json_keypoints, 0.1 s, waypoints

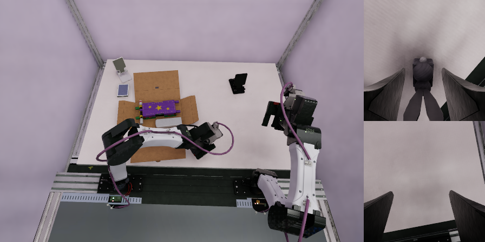R 231 -353 222, 74 -12 -66, -18 -98 -2, 83. L 166 -51 29, 25 -43 -87, -86 -51 1, 54. Camera -187 29 930, 49 1 -87, 3 -100 0
{"right": {"points": [141.9, -338.4, 301.4, 240.2, -302.4, 223.1, 221.5, -404.1, 221.3]}, "left": {"points": [136.2, 0.1, 133.1, 133.6, -70.4, 29.2, 197.5, -32.3, 28.4]}}

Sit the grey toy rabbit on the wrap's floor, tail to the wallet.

{"right": {"points": [144.8, -340.9, 307.2, 247.2, -309.1, 232.3, 225.9, -410.8, 232.1]}, "left": {"points": [138.7, 1.1, 131.2, 136.1, -69.6, 27.3, 200.0, -31.3, 26.4]}}
